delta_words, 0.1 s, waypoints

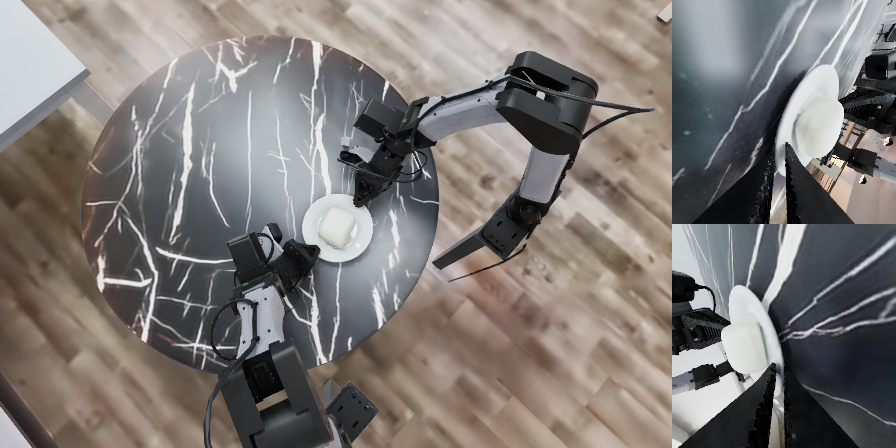R 55 889 268, -47 67 -58, 49 74 46, 10. L -44 891 156, 53 69 50, 44 -72 53, 12. Camera 910, 0 97 24, 100 0 0

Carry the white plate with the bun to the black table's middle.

R left 9 up 23 away 9 tipaway 2 tipleft 2 close 5 L left 6 up 23 away 6 tipaway 2 ccw 1 tipleft 1 close 5
